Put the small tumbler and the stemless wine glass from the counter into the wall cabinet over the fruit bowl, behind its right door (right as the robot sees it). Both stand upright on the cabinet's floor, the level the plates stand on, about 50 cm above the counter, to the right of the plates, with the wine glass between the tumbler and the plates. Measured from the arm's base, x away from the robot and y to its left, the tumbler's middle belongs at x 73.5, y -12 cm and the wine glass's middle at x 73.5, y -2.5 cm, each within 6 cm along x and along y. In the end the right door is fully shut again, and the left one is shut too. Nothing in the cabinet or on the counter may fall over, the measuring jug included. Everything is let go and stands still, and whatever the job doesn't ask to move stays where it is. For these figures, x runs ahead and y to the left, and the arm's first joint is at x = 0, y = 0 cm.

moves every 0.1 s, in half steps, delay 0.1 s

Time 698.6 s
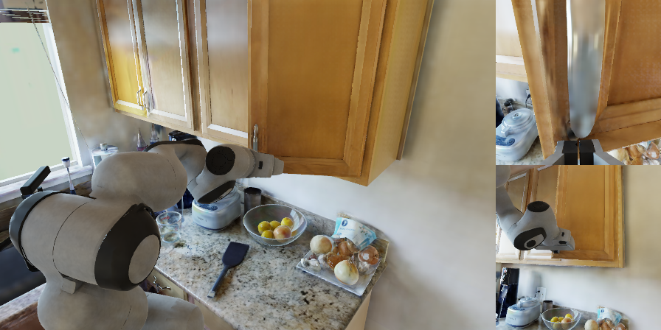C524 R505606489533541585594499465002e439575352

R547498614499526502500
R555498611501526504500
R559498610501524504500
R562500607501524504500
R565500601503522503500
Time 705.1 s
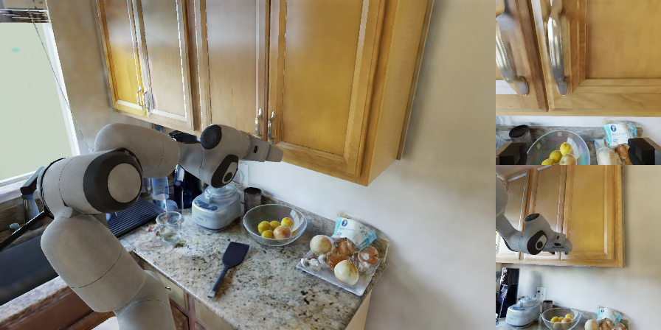C524 R513605509553543573581500441078e424572384

R495500495
R495500495
R497500497
hold
hold
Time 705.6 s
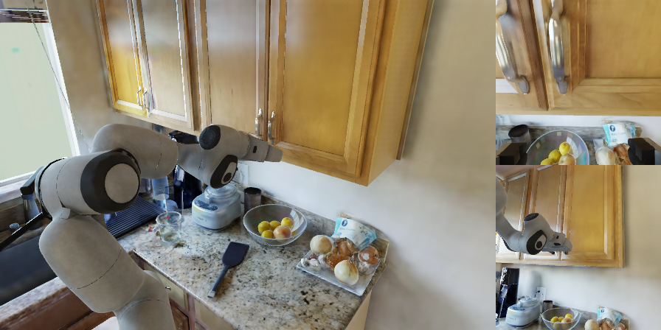C524 R512605508554543573580499441078e424573384

hold
hold
hold
hold
hold
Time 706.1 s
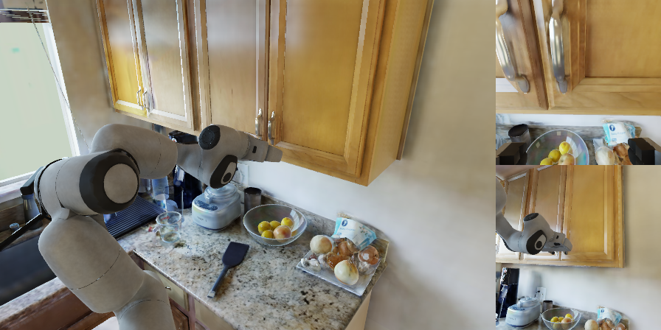C524 R512605508554543572580499441078e423573384

hold
hold
hold
hold
hold
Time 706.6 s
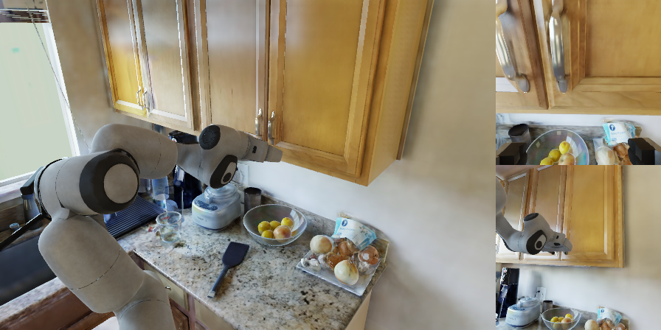C524 R512605508554543572580499441078e423573384

hold
hold
hold
hold
hold
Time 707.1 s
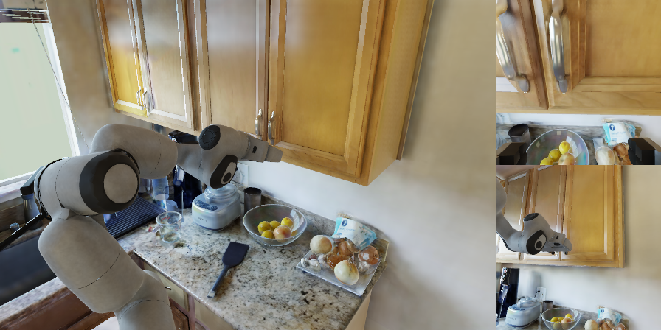C524 R512605508554543572580499441078e423573384

done
